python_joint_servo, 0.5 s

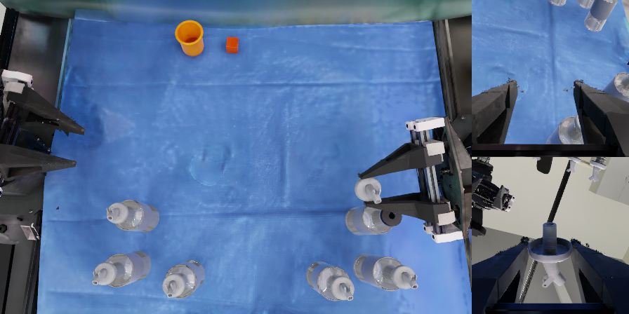R joints 20 -38 66 42 -18 124, -78 -155 242, -14 96 -23, -92 -21 -33, 31. L joints -7 -68 60 1 34 -14, -27 235 273, -9 -88 -46, -98 0 19, 42. Camera -142 5 680, 24 4 -97, 1 -100 -4
right.servo_j([0.347, -0.658, 1.160, 0.738, -0.313, 2.164])
right.gripper.move(0.031)
left.servo_j([-0.119, -1.179, 1.039, 0.009, 0.593, -0.237])
left.gripper.move(0.042)

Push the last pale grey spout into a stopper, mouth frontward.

right.servo_j([0.915, -0.544, 1.222, 1.312, -0.951, 2.264])
right.gripper.move(0.000)
left.gripper.move(0.043)
